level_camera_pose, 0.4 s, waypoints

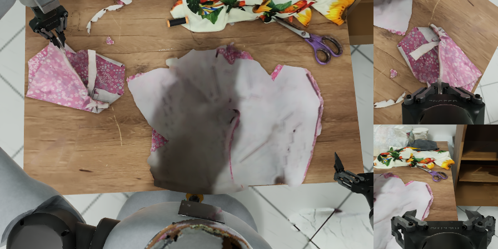R 402 1091 129, -7 60 80, 100 0 8, 102. L -322 1138 404, 5 95 -31, -80 -15 -58, 9. Camera 1225, 0 98 17, 100 0 0
R600773282493560580600500508102 L420785351505595469420485442009

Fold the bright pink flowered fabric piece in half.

L419787352505593465419483444000
